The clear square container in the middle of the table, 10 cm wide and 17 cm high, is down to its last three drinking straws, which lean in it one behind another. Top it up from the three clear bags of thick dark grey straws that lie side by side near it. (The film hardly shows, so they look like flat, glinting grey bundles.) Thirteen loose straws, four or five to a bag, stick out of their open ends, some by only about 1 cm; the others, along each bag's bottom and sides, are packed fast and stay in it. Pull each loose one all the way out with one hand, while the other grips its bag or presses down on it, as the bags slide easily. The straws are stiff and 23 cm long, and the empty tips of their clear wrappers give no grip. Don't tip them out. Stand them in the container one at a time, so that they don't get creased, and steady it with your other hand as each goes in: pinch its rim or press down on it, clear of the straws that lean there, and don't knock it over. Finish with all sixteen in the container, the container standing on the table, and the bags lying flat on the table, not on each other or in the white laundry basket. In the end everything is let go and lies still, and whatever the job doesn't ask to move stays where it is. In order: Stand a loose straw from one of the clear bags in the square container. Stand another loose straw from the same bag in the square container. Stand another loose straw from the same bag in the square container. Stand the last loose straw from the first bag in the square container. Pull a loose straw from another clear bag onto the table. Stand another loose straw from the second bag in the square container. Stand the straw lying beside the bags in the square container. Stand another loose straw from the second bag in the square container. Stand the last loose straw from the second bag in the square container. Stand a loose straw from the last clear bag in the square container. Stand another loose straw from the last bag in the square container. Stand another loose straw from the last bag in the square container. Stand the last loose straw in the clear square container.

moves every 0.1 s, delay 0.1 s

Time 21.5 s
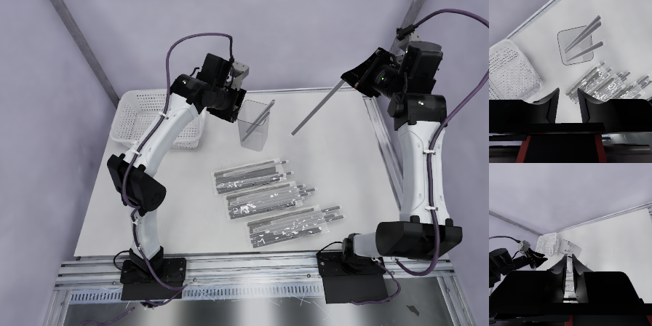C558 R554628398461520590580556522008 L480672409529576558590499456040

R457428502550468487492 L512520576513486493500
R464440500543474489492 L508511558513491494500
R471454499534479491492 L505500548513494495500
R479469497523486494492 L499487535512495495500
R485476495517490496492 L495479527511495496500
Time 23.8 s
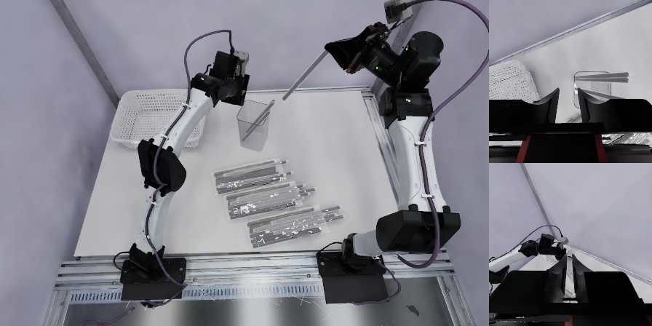C558 R542608399434484574570524568008 L484679432525566571595498468040

L504505499
L508509500499501500500
R500498499 L512522500497501501500
R500498499 L515534500495501502500
R500498499 L514537499494501502500
L511532498495501501500
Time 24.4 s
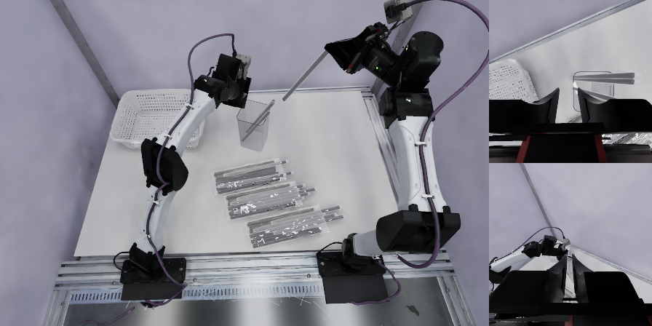C558 R542608399434485574570524567008 L485687432525569568594499467040

L507518498
L505508498
L505504498
L505503498
L504504497
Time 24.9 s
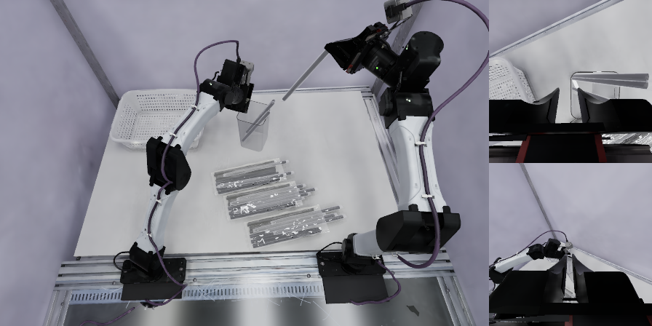C558 R542608399434485574570524567008 L486691432524571567594499467040

L504503497
L504501497
L504497498
L502496499
L501497500
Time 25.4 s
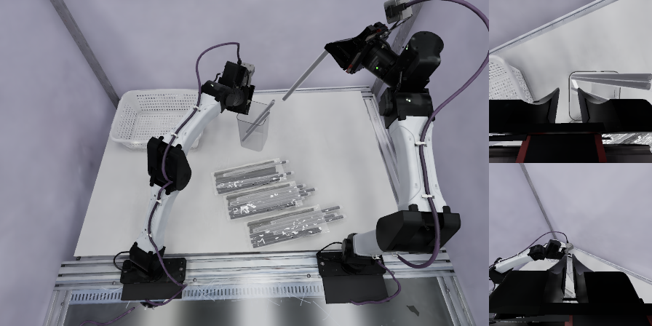C558 R542608399434485574570524567008 L487692432524571566594498467040

L500497500
L499497500
L499497501
L499497500
L499497500
L499497500
L499497500
L499497500
L499498500
R493500506 L499498500500500500460
R486500511 L499497500500500500460
R469501526499500498493 L499498500500500500474
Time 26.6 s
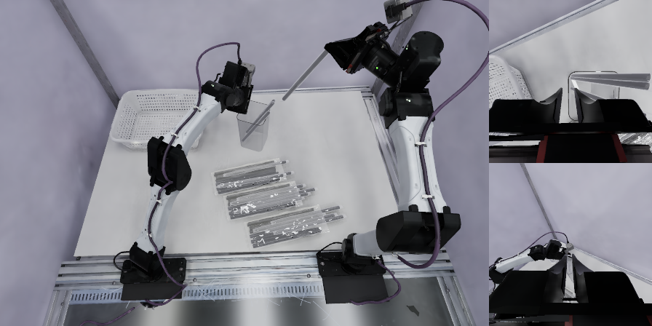C558 R539607398433483572569523569008 L487692432525571566594498467002

R457505543497501496493 L499498500
R449518559494503495493 L499498500
R447532566491506494493 L499498500
R458556557490507492492 L499500500
R468570544492508491493 L499502500
